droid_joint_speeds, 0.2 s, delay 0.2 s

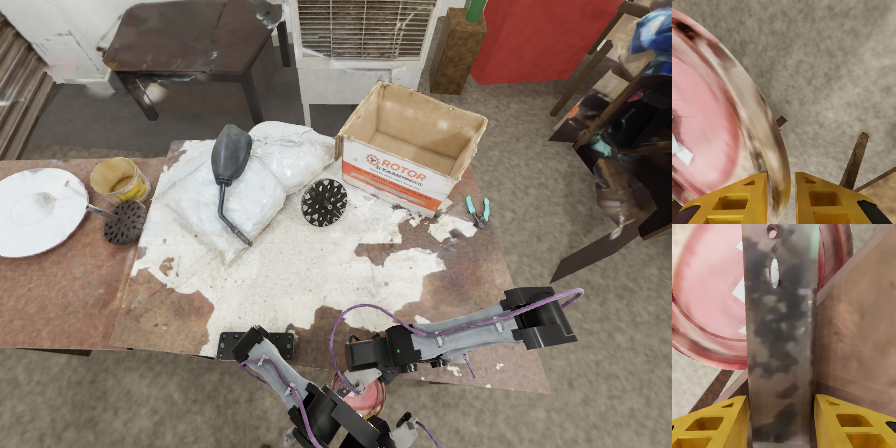R joints 100 60 21 -42 -6 -28, -41 -81 58, -12 14 -98, 78 62 -1, 29. L joints -126 146 105 -77 -13 -66, -179 -74 -2, 46 24 -86, -77 -39 -51, 9. Camera -88 16 950, 46 1 -89, 1 -100 0

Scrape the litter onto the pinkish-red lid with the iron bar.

[-0.07, -0.05, 0.16, -0.20, -0.07, -0.13, 1.00, 0.00, 0.00, 0.00, 0.00, 0.00, 0.00, 1.00]
